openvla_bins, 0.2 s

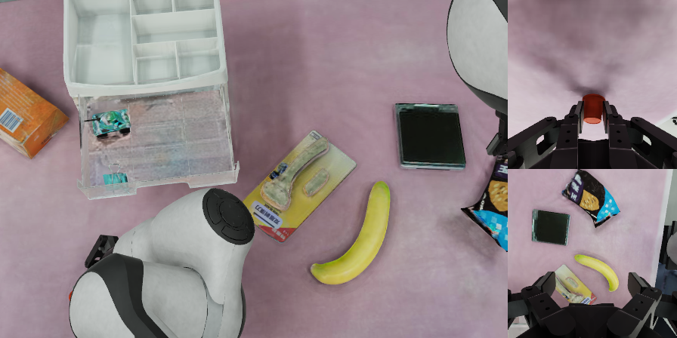R 255 -62 650, 1 45 89, 10 89 -45, 85. L -238 180 835, -65 40 65, 15 90 -40, 22. Camera 860, 0 -45 -89

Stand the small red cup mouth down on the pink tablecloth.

128 128 128 128 128 128 255 128 128 128 128 128 128 1
